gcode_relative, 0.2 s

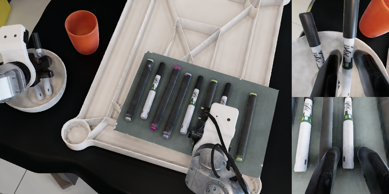R 366 -24 58, 68 15 -72, 22 -98 0, 22. L 304 362 73, 66 25 -71, 53 -82 20, 13. Camera 92 -40 733, 36 23 -90, 54 -84 0

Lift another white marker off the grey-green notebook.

T1 G91 G1 X1.1 Y0.1 Z1.3 A0.1 B-0.1 C-0.2 S21.4
T2 G91 G1 X-0.2 Y-0.5 Z-0.3 A0.0 B0.0 C0.0 S0.0
